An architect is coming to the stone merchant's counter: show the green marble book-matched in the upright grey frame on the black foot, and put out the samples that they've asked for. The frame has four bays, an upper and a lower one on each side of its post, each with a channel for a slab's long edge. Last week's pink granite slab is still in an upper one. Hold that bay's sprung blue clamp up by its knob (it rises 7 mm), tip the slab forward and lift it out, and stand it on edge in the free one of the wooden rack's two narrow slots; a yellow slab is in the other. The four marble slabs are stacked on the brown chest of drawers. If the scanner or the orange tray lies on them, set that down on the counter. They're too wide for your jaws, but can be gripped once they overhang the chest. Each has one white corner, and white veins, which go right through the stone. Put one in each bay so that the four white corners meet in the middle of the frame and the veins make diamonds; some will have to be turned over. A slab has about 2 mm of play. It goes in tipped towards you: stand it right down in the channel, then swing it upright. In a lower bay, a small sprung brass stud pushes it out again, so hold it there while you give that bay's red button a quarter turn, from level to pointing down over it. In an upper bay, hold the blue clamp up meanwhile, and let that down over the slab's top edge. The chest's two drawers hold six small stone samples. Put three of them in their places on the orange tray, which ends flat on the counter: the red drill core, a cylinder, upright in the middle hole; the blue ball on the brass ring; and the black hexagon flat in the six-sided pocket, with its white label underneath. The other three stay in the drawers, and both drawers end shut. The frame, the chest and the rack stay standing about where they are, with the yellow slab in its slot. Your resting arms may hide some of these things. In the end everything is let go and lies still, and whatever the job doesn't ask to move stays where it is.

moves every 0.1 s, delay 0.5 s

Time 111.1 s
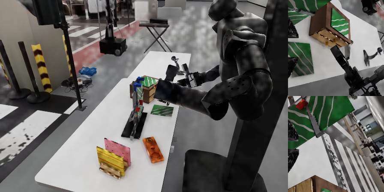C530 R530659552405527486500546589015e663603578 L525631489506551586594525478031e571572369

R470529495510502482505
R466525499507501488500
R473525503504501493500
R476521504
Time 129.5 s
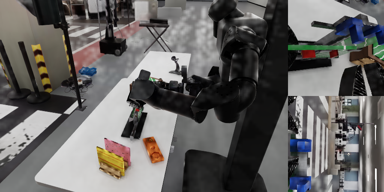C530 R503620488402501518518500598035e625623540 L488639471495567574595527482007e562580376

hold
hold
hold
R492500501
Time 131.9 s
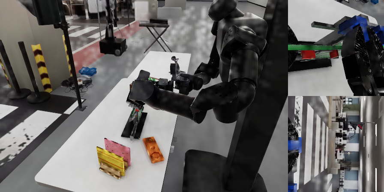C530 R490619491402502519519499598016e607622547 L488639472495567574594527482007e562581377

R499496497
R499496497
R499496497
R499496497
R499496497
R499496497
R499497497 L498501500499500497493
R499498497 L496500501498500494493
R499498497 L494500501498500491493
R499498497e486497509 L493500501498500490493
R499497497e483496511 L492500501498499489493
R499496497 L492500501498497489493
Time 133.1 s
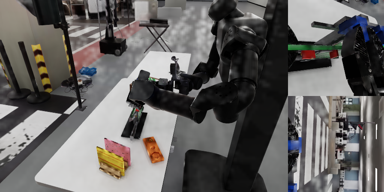C530 R490619491402502519519499598016e605622548 L487639472495567574595527482007e561581378

R500498497 L493501501498498491493
R500498497 L494501501498499492493
R500498497e489496506 L495501500499499494493
R500498497e487496507 L496501500499499496493
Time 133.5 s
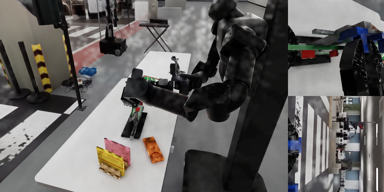C530 R490619491402502519519499598016e603622549 L485639472504569572597514481007e556583382

R499498497 L497501500
R500498497 L498501500
R500498497
R500498497
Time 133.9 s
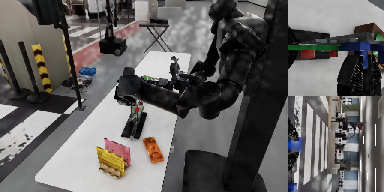C530 R490619491402502519519499598016e601621551 L483638473512570571598501482007e551585387

R501498497
R501498497
R501498497
R500498497
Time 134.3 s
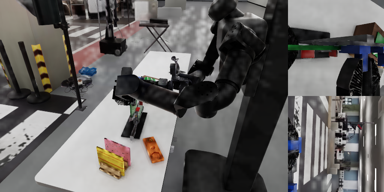C530 R489619492402502519519499598016e599620552 L482638473513570570598499483007e550585388

R500498497
R501498497
R501498497
R500498497
R500498497
R501503497
R501507497
R500510497
R500510497
R501506497500499500517
R501505497500499499517e496499502
R501505498500499499515e496499502
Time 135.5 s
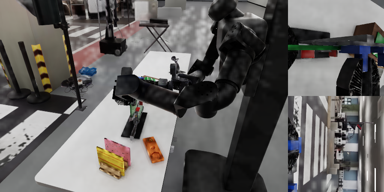C530 R489619492402501519519499598016e598620552 L482638473513570570598499483007e550585388

R500504502500501499506
R500504503
R500503503
R500502503
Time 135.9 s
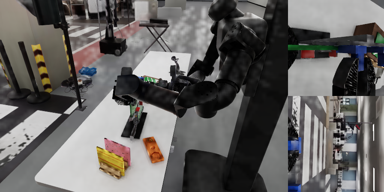C530 R489621491402500518518500598022e599620552 L482638473513570570598499483007e550585388

R500501502
hold
hold
hold
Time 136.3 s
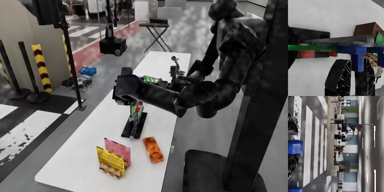C530 R490621490401501517517500599032e598620552 L482638473514570570598498482007e550585388

hold
hold
hold
L498501500
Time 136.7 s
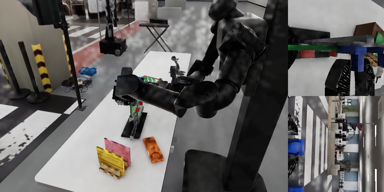C530 R490622491402501518518500598032e598620553 L482638473514570570598498482007e550585388

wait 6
R511497498 L498501500500500500517
R522493496 L498501500500500500517
R532492500 L498493492500500500517
R535492508 L497483485500500500509
R532495528 L494473475501499501509
R528498543 L494468470501499501507
R523504553499501498500e541495541 L502478470504492502500
R521505554498503497500e545493535 L512489475507487503500
R519512553496506493500 L527507475509481504500
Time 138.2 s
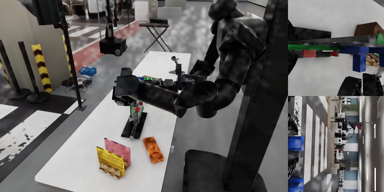C530 R498618492402501519519499598032e602621556 L482638471514570570598497483024e550584387

R515516549495507491500 L534514478512475505500
R511515542495508491519 L546522487511475503500
R505509523497505495519e520500498 L536517497506486500500
R504509520497505495514e521502493 L542519503508485499500
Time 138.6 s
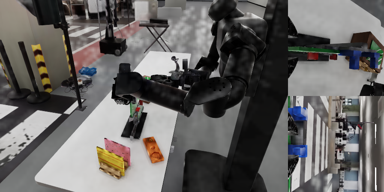C530 R509618509402503519519499598032e614619571 L481628460506567574600501492031e556576379

R508519534494509490505 L539513513512478504500
R510523546493512487500 L555522523512478501500
R510524551493513486500 L548515532511482501500
R510524553492513485500e521498496 L541510534511484501500
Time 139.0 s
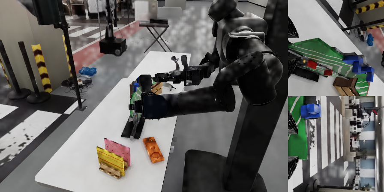C530 R514624527405515527528502596041e624616580 L491632453473553580596508527031e572555365

R510524555492514485500e521500492 L532507530509486501500
R512525557492515485500 L530508526508488500500
R510523553493513487500 L522505521506490501500
R508521550494512488500e504502493 L519505518505492501500
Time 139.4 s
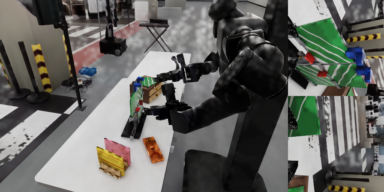C530 R517632540413532537540505591050e632616580 L506638459446540574583508555031e574553364

R508519542496510489500e502505489 L513503513504494501500
R507515535496509491500 L510503508503496500500
R505511526497507494500 L505502503
R502507520498505496500 L502501501
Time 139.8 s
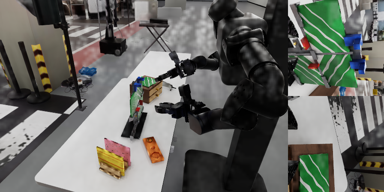C530 R521643561430555546557505582050e637615579 L518641470431530566570503572031e582570365

R501505509499502498500e499504490
R500501504e501504490
R502502500
hold
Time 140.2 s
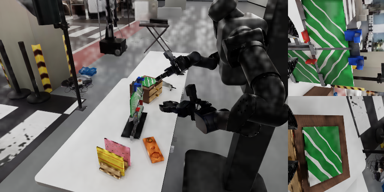C530 R524650576445567549568501574050e637616577 L523642474425526562564500577031e587580368

hold
hold
hold
R492503507499499498500
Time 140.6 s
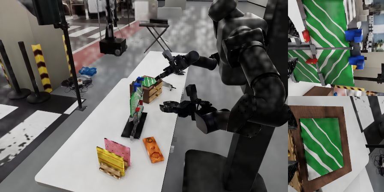C530 R525651579448569550570500572050e637617575 L523642474425526561564500577031e588580368

R483505515497498497500
R469506529497496496500
R461508538496495494500e458497517
R456508544496495493500e451493520
R455508543495495494500
R457508542495495494500
R459508541496496494500
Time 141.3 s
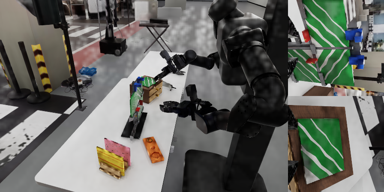C530 R520654582449573546567500574050e631616578 L523642474426526562564500577031e588580368

R463509534497497495500
R468510527499498497500
R480514517
R489516510
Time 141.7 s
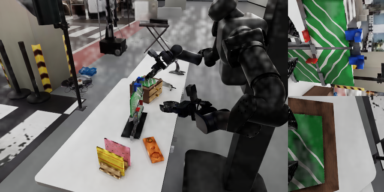C530 R504659597453581535560500580050e614613586 L523642474426526562564500577031e588580368

R499513502
R504507497
R510504495500504499500
R514503496499508499500
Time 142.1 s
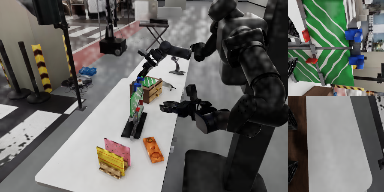C530 R490663609455584530557501582050e598606591 L523642474426526562564500577031e588580368

R517503495499512500500
R520504494499514500500
R520504491499514500500
R520503491499513500500
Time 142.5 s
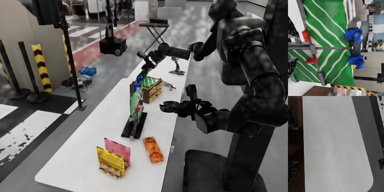C530 R489667610457584531558500582050e597606590 L523642474426526562564500577031e588580368

R518503491499512500500
R518504491499512499500
R513498493500509499500
R508493494500505500500
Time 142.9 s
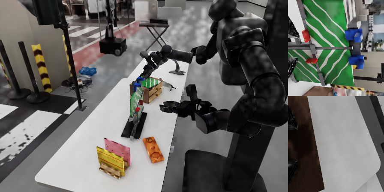C530 R496667609463584538571500570050e601611585 L523642474426526562564500577031e588580368

R506482495501501500500
R507474494502499500500
R519475484508494500500
R534482474513490499500
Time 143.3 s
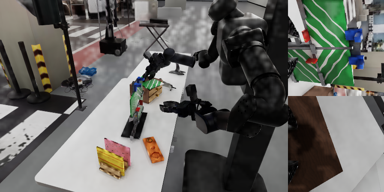C530 R503667606470585544582500557050e605615579 L523642474426526562564500577031e588580368

R543490463515486498500
R545491461515486498500e549510475
R542492464514488498500
R538494465512489498500
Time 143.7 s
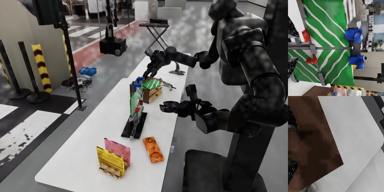C530 R507659604471583547583498555050e608617577 L523642474426526562564500577031e588580368

R531495472510490498500
R527496476508491498500
R520496483507494498500e523499485
R515498486505495499500e519501479
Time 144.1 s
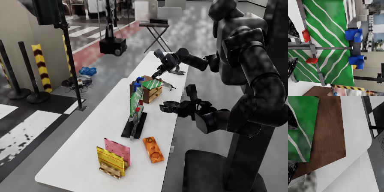C530 R523653592463572559573482566050e624620571 L523642474426526562564500577031e588580368

R508500491
R504501496
R500501498
hold
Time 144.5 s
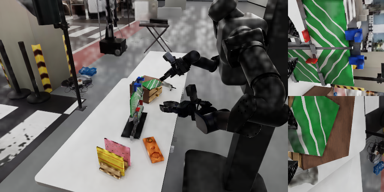C530 R534650582457563564564471571050e637619568 L523642474426526562564500577031e588580368

hold
hold
hold
R503503501506498499500
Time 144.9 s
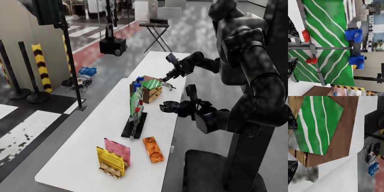C530 R537650580455562565562468572050e642619564 L523642474426526562564500577031e588580368

R506506503512496498500
R510512503521492496500e513493509
R513515504527489495500e515492511
R514519501528485494500
R512518503529483495500
R509517504529481495500e508487524
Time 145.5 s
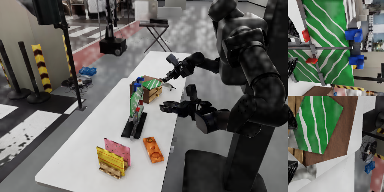C530 R538650580455558568560464571050e643618565 L523642474426526562564500577031e588580368

R506517503528479495500e508488520
R507518504526479495500
R505516505525478494500
R501514506524476494500
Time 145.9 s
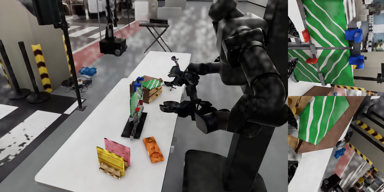C530 R542655583445531577547435560050e647614573 L523642474426526562564500577031e588580368

R500513505523475494500
R499512506521476493495e495480527
R498511505518478493495e495481524
R500509506515483494486
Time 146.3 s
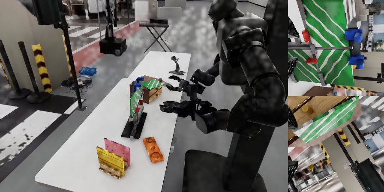C530 R544660585424506565527412540050e648609583 L523642474426526562564500577031e588580368

R499507505512485495489
R498504502508489497487
R499503503506493498492
R499502501503496499495
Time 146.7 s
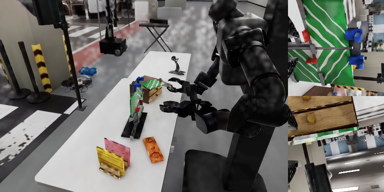C530 R543665586407497535509402516048e645601596 L523642474426526562564500577031e588580368

hold
hold
hold
hold
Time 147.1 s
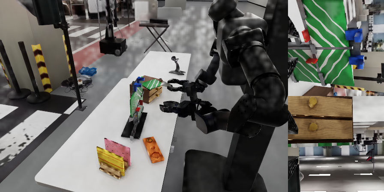C530 R543667588402499518501400503036e643596602 L523642474426526562564500577031e588580368

R487499503
R475499507
R466497509500501501493
R464497510500502501493
R470496508500502501493
R478496507
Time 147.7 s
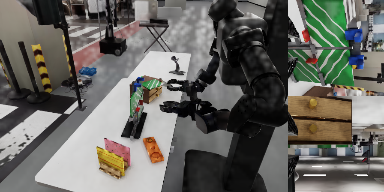C530 R543668588401500515500400500031e642595603 L523642474426526562564500577031e588580368

R489498504500500501476
R495499502500500501477
R499499500500500500486
R500502500500501499494
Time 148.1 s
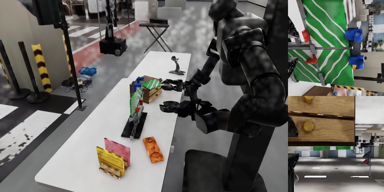C530 R531668591401501516499400500025e637598602 L523642474426526562564500577031e588580368

R500502500500501499494
R500502501500500499494
R501502501
R501501500
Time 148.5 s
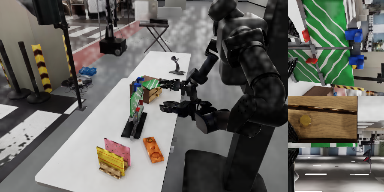C530 R526667592401499516501400500007e635599602 L523642474426526562564500577031e588580368

R501501500
hold
hold
hold
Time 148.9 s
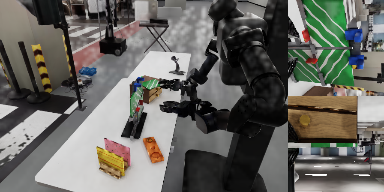C530 R526667592401499516501400500007e635599602 L523642474426526562564500577031e588580368

R507493496 L502501502496505504500
R514486492 L504502504492510508500
R520476476497497499494 L503503504489514511500
R521468463495495497494 L503503505488515512500
R518469451493492494494 L503503504487515513500
R516474445491489492494 L504503504488516513500
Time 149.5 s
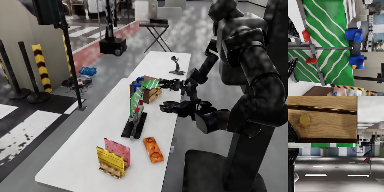C530 R527667592401500516500400500007e636598603 L523642475426525562565501576031e587580368

R514476443490488492494 L503503504488516513500
R513477444490489491494 L502503503488515513500
R509480442490489491494 L503502504488515513500
R505482441489488491494 L503503504488515513500
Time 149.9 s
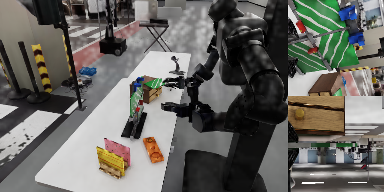C530 R534661585401506514494400502007e640592607 L526643477435525571576520562031e585577367

R498489441489487490494 L503502505488515513500
R492492442489487490494 L503501505488515513500
R487495447489488492494 L503500506488516513500
R485497452489490493494 L503500506488516513500
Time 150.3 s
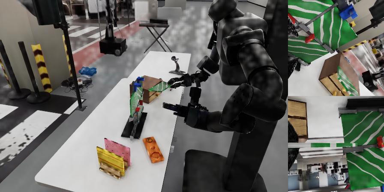C530 R542654560403525494475404514007e641582612 L529645479450528582582546535031e581573366

R485498462492492495494e494519490 L501500505490514512500
R486497469494493496494 L502500504491513511500
R487496479495495498494 L501500503493510509500
R488495485496497500494 L500499503495507506500
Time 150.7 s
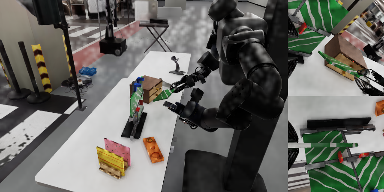C530 R543654537413541473453414521007e639583612 L531647481464535586576564506031e579570366

R491494493 L499499502497503503500
R493493498 L498498502
R495493499 L499498501
R495493499
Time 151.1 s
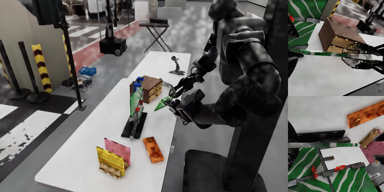C530 R540657522422547458441423524007e636589609 L533648483475543587564575481031e577569366

R495493499
R495493499
R496494499
R497496499
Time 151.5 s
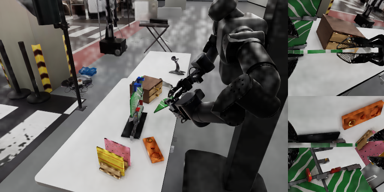C530 R539657519424547455439425524007e635591608 L534648483477546586560576475031e576568366

R498497500
hold
hold
hold
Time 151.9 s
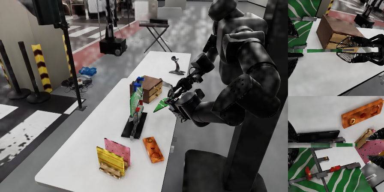C530 R538656519423546456440424525007e635591608 L533648484477546586560576475031e576568366

hold
L497506511
L494513521
L492516528501500500494
